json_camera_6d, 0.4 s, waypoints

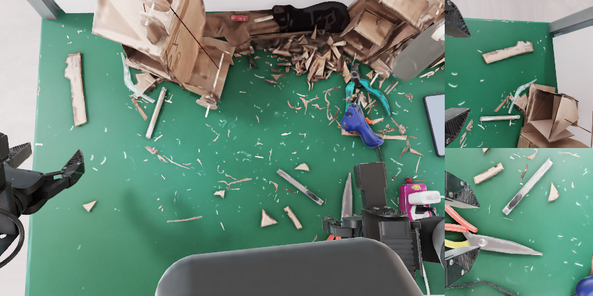R 265 157 794, -1 5 100, 100 -8 1, 54. L -316 3 703, 9 -49 87, 99 14 -2, 93. Camera 870, 0 -20 -98
{"right": {"position": [0.265, 0.157, 0.794], "rotation": [-0.080, -0.995, 0.051, 0.997, -0.079, 0.014], "gripper": 0.054}, "left": {"position": [-0.316, 0.003, 0.703], "rotation": [0.110, -0.859, -0.500, 0.990, 0.140, -0.024], "gripper": 0.093}}

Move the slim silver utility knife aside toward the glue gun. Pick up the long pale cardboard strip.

{"right": {"position": [0.251, 0.139, 0.797], "rotation": [-0.223, -0.973, 0.063, 0.974, -0.221, 0.044], "gripper": 0.047}, "left": {"position": [-0.324, -0.014, 0.727], "rotation": [0.076, -0.909, -0.409, 0.996, 0.085, -0.005], "gripper": 0.085}}
